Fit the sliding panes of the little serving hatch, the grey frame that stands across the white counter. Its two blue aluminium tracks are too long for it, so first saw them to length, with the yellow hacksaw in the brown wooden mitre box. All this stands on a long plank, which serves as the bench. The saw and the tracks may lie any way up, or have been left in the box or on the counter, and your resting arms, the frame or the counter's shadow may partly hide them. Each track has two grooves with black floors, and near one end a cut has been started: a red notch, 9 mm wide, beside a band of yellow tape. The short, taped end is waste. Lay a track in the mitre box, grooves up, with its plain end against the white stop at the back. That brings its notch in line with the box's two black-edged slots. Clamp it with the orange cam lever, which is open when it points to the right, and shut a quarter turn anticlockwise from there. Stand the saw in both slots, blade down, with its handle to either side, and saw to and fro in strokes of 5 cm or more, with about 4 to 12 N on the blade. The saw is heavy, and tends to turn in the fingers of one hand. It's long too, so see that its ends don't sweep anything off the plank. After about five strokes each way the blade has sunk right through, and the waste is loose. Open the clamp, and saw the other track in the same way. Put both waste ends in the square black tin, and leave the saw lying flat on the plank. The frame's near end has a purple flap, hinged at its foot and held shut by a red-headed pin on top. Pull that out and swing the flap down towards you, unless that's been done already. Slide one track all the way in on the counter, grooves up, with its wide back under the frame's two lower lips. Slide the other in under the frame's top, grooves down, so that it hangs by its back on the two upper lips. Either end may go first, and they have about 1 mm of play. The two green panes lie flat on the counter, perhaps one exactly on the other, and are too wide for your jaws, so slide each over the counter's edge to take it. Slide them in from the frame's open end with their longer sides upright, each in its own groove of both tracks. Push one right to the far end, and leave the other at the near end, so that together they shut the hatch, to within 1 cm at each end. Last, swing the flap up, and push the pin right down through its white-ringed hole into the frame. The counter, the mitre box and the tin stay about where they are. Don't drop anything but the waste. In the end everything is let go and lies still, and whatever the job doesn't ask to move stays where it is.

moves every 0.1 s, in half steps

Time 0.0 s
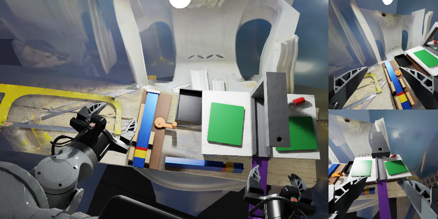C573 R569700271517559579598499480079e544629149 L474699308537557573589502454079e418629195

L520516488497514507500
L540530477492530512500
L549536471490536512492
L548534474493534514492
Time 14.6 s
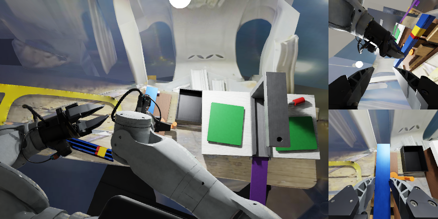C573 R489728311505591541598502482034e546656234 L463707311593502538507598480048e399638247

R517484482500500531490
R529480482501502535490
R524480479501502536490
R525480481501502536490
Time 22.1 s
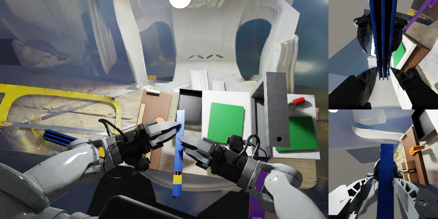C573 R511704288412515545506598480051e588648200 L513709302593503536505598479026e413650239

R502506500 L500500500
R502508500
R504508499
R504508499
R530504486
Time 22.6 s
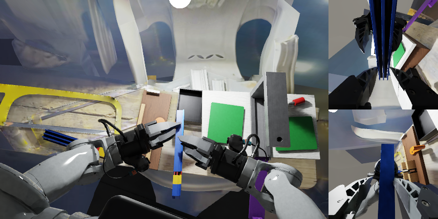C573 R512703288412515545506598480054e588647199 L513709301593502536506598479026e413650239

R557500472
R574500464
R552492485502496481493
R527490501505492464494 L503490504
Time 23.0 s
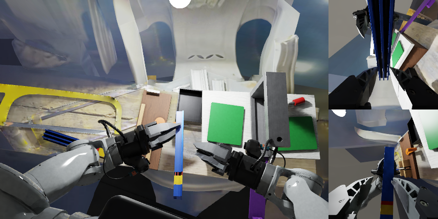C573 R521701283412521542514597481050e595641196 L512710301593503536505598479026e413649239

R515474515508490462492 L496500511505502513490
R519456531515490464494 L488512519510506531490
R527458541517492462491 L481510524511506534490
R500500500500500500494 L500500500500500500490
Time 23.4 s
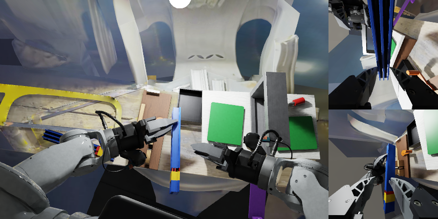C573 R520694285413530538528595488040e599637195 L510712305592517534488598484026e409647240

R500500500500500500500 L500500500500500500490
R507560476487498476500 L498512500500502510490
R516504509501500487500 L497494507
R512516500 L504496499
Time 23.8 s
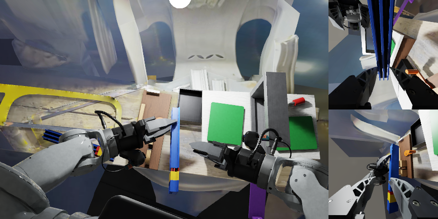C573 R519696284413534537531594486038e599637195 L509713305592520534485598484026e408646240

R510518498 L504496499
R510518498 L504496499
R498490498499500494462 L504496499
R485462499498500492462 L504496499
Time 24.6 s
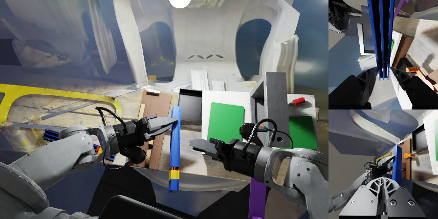C573 R518692286419547535547588491000e601635197 L509713306591527532476596486026e407645241

R530532526508492460500 L482510524511506534490
R528532525506492462500 L481510524511506534490
R525530523506492462500 L484512522509506535490
R528530525508492460500 L482512524512506536490
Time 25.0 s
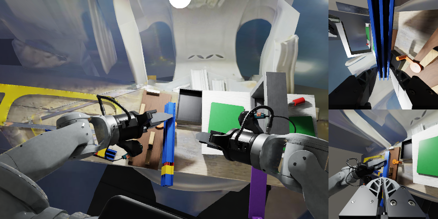C573 R522696291432565533569572500000e601636202 L505718310581549531450586494026e403642245

R526528525508492462500 L483508528511506534490
R526528527508492462500 L485510526509508535490
R528530527508492460500e500502541 L485510526512508536490
R528532529508492462500e501500545 L486510523511508534490
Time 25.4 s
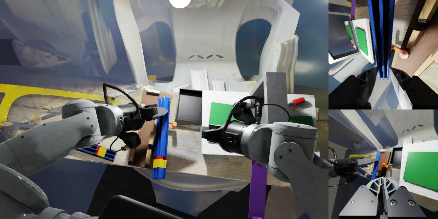C573 R526701297449579534585551509000e600638209 L500721315567567532428570503026e402641249

R531532532508492462500 L486512523509506535490
R538538535506494460500 L484514524510506537490
R541542539508494460500 L488510523509508535490
R543546540508492462500e494498550 L490510522509508533490
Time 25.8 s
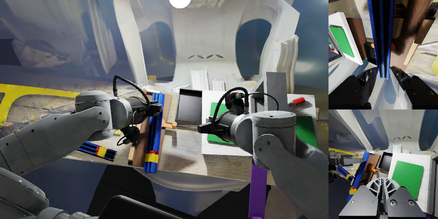C573 R531707304469587537595526518000e597639217 L496725320547581534412547511026e405643254

R540546537505494466500e498492549 L492508520508506529490
R541536530505498473500 L495506513506504519490
R533532524504498481500 L498506511505504513490
R533532520503498483500 L496506509503504514490
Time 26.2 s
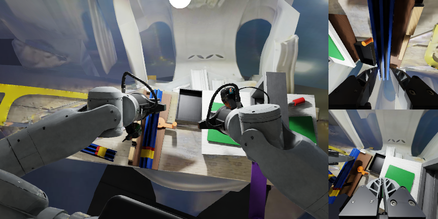C573 R536712310480590540597511523000e597639224 L494726323536586536407533515026e408645256

R530528516501500484500 L495504507502502512490
R528524515501500485500e503488526 L497504507504502509490
R525522511501502487500e507484525 L499504504502502508490
R529518510501502487500 L499504504
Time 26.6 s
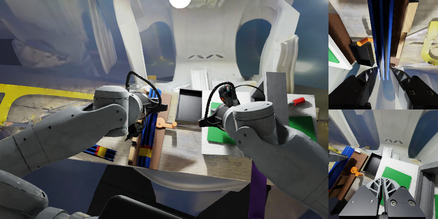C573 R538715312486590541597504524000e596637228 L493727324531588537405526517026e410646258

R526516509500500490500 L497502505503500504490
R524516509500500492500 L496504503501502506490
R524516509500502492500 L498502502501502506490
R524518507500502490500 L499502504
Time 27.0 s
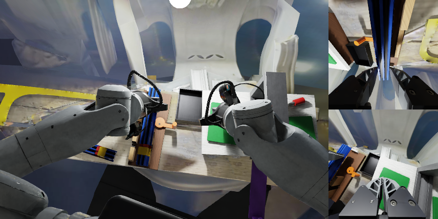C573 R539716314488590541597501526000e596637230 L493727325528588538404523518026e411647258

R522514506500502492500e505488515
R519510502501502494500e508486511
R525508501501502494500
R522510499499504494500
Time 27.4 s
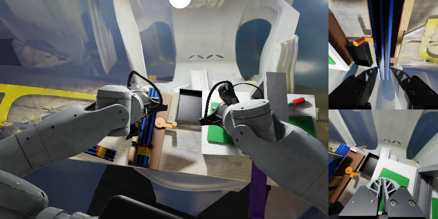C573 R540717314489590542597500526000e597636231 L493728325528588538404522518026e411647258

R520508500499504494500
R516508501
R517508503
R516508501
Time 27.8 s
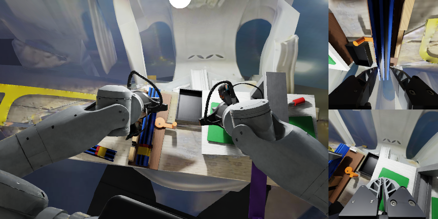C573 R540717314489590541597500526000e597636231 L493728325528588538404522518026e411647258

R518508500
R518508500
R518508500
R518508500
R515508501
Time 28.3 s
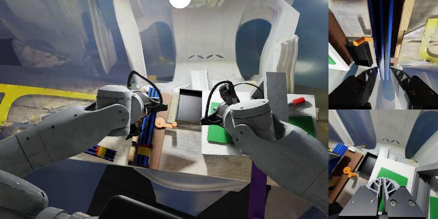C573 R541717314490591541597499525000e597636231 L493728325528588538404522518026e411647258

R510504500
R506502499
R504502499
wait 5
L492506502499502504490
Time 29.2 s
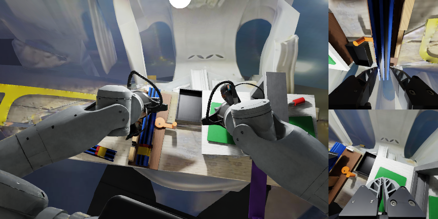C573 R542718314491591541597498524000e597636231 L493728325527588538404522518026e411647258

L486512501496506509490
L488516500497504507490
L496516501
L494512499
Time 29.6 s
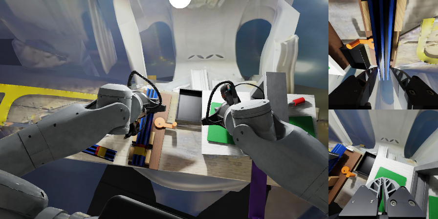C573 R542718314491591541597498524000e597636231 L491731325525590536404519520026e411647259

L492506502
L494508501
L496514501
L500524500502500512490
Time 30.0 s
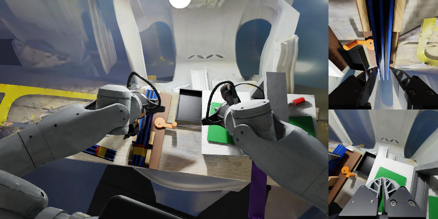C573 R542718314491591541597498524000e597636231 L490733325524590537404518520026e412647260

L500528500504500520490
L502522498501500516490
L502518500500500512490
L502516502502500512490
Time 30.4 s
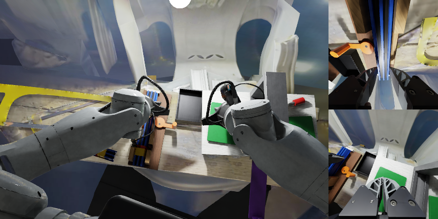C573 R542718314491591541597498524000e597636231 L491737325514591538402507520026e418651260

L502514500502500512490
L502512498500500512490
L502510500500500508490
L503508504
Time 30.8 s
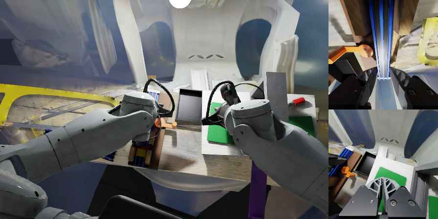C573 R542718314491591541597498524000e597636231 L491740325508592539402500520026e422653261

L499508506500500502490
L499508506
L501504504
hold
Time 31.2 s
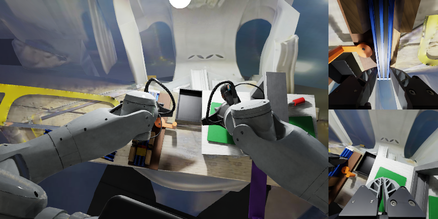C573 R542718314491591541597498524000e597636231 L491741326507592539402499520026e423653262

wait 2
L498502502500500500515
L498502502500500500515
L498502502500500502512
hold
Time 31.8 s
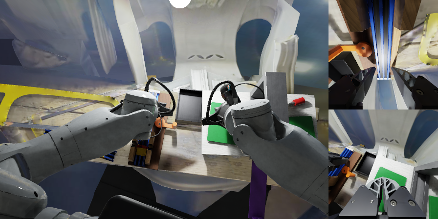C573 R542718314491591541597498524000e597636231 L491741327507592539402499520039e423653262

hold
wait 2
L494472499498498500500
L490442500498494498500
L489426506499492496500
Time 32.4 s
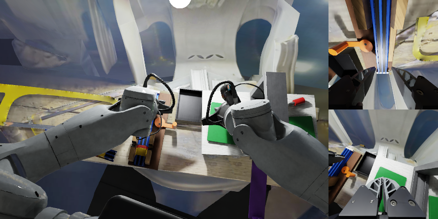C573 R542718314491591541597498524000e597636231 L490734326506592538402499518040e421652261

L463456508497482495500
L439484511492470491500
Re508488509 L450500506493478495500
Re508486511 L453498510495478495500
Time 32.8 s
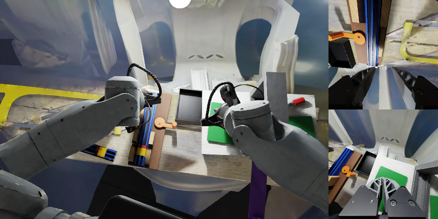C573 R541718314491591541597498524000e597635232 L481730328504594535400504502040e416650259

R503498505 L440500506490468492500
R503498504 L451500508495478497500
L451500510495478497505
R498496502 L438502507490470492505
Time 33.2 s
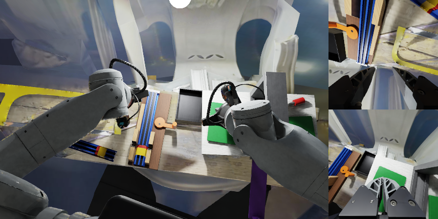C573 R542718314492591541597498524000e597634233 L472730328503595530402509483043e413649256

R496496503 L449498510495478497500
R470506494 L459500508496482499500
R442514485502498502500 L460500504493478495500
R421522473 L447500509493476495500
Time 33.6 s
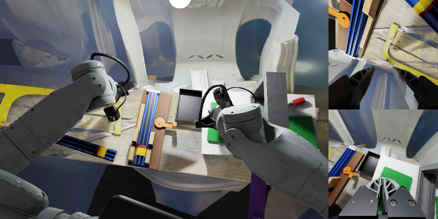C573 R536720312492590542597497524000e595637233 L463730330502597526406510468044e411648255

R451514481 L464500505497486496500
R450512484 L464500505497484496500
R440514484500498502500 L458500505493478495500
R421520475 L445500509493476495500
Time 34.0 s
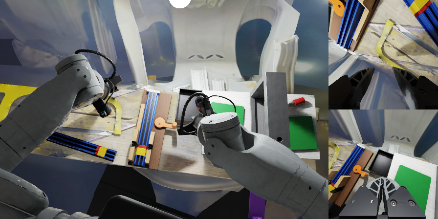C573 R525723309491590542597498525000e589641234 L455730331502598522411512455044e409646254

R454514485 L465500507497486496500
R454514485 L466500505496484499500
R444518485502500502500 L460500504493478495500
R423520475 L449500510493474495500
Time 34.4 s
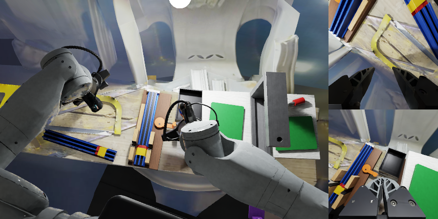C573 R515727306490590543597498525000e583645235 L448730332502598518419512443044e408645254

R453514481 L465500507495484497500
R469528490 L455500507495480495506
R476546495 L436500507493470493506
R480534490 L449498509495478497500
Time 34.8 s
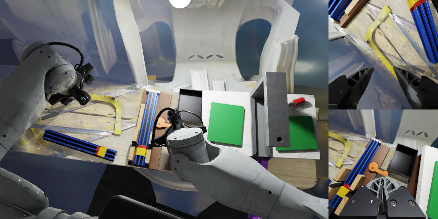C573 R509733303490590543597499525000e578648236 L438731333503599514429512430049e407645253

R496524503 L451498508493478497500
R510526516 L438500509491468494500
R509518514 L451498512495478497500
R508502527 L451498510495478495500
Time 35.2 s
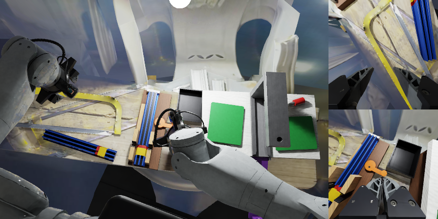C573 R511738305490590542597499525000e576649237 L429731334505599509442510419049e406644254

R507496543e492498512 L440500508490468492500
R509494535e495500507 L449498510495478497500
R500494539 L451496512495478495500e489486517
R491496547 L441498510490468492500e488484523
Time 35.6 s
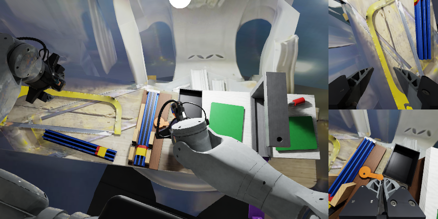C573 R512739311490590542597498526000e574648239 L419731335509600504459507409049e405642257

R490492539 L447498511496478499500
R482490532 L459498508495482497500
R476494532 L457500507493478493500
R472492532 L451496512495476495500
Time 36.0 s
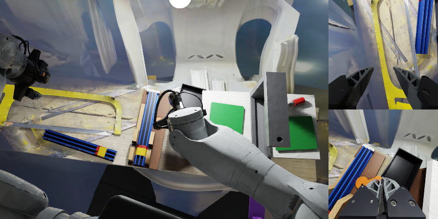C573 R510738318491590543597498525000e570648243 L410731336512599501474504404049e405641261

R480492521 L471496508498486498500e491486514
R482492512 L477498507498488498500e488484513
R484494510 L476500503498490498500
R482494510 L476500503497488496500
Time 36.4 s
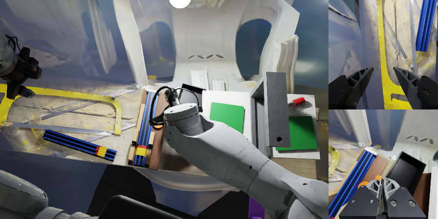C573 R508738319491590543597498525000e568648245 L405731337513599500482502402049e404639263

R484494510 L481498506497490496500
R486494509 L483496508498492498500
R487494507 L487496505500494498500
R487494507 L486498503500494498500e491488508
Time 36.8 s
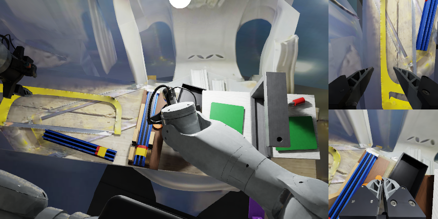C573 R507738320491590543597498525000e566648246 L402731338515599499488501401049e404638265

R485494507 L486498503500494498500e490486510
R485492507 L484500503498494500500
R489492506 L492500502
R491494506 L496498503
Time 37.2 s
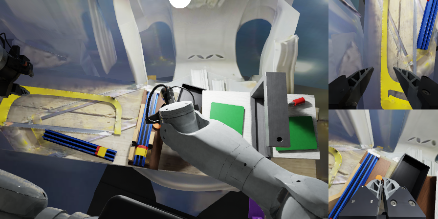C573 R505738321490590543597498526000e566648246 L400731338515599499491500400049e403637267

R493494506
R493494506
R493494506
R495494503
R495494503
R495494505
R495494505
R495494505
R495494505
R495494503
R495494503
R496496503
R496496503
R496496503
R496496503
R496496503
R496496503
R498498502
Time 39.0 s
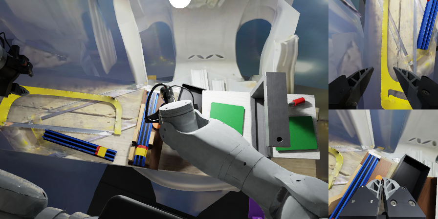C573 R505738321490590543597499526000e565648246 L400731338516599499491500400049e403637267

hold
hold
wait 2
R509472496 L497520495
R521444494 L492540489
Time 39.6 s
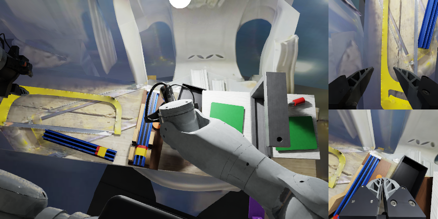C573 R505734321489590542597499526000e568647245 L399733338515599499491501400049e404637267

R530436498 L493548485
R546452495 L500542490
R560462492500500502500 L505540497
R571468489 L508540498
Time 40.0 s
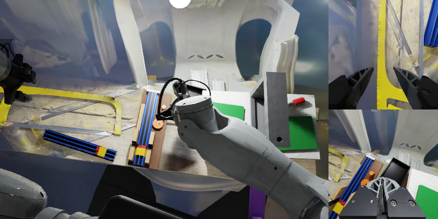C573 R514724319488590543597500526000e578645242 L399742337515599499491500400049e407639270

R546480495 L506524499
R543480493 L504510499
R555474489 L502506502
R574468491 L504510501
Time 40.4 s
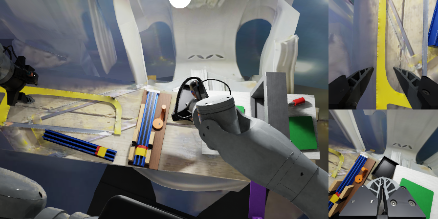C573 R524718318488590543597500526000e586642239 L399744336515599499491500400049e409640271

R546480495 L504508499
R518494498 L504504499500500500460
R501502496 L502502500500500500460
R503502495 L502502500500500500465
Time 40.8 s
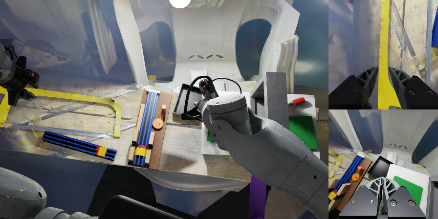C573 R528716318488589543597500526000e590640237 L399745337515599499491500400026e409640271

R503502495 L502502498500500500476
R504502497 L502502498500500500476
R504504497 L502502500500500500476
R504504497 L508472498504502497490
R504502499 L516444497507506494490
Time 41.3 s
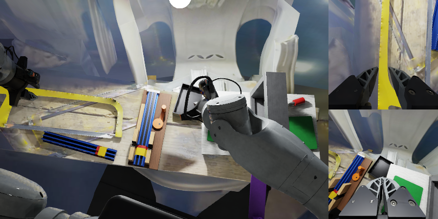C573 R528716317488590543597500526000e590640237 L401742336517598500491501400026e407640268

R504502497 L508440498510506498490
R504502497 L525450495517508494490
R504502499e506488511 L549454488524514489490
Re507486513 L534470489519512492490
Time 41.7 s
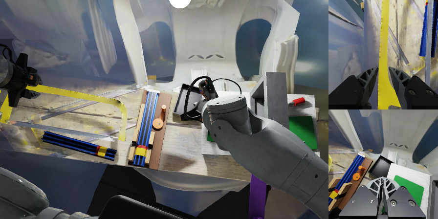C573 R528716317488590543597501526000e590639237 L408732335523597511484515402026e399637255

R506502501 L534470485519508492490
R504502499 L548462484526508488490e476478431
R504504497 L543470483520508490490e480480443
R504504497 L540474477519508492490
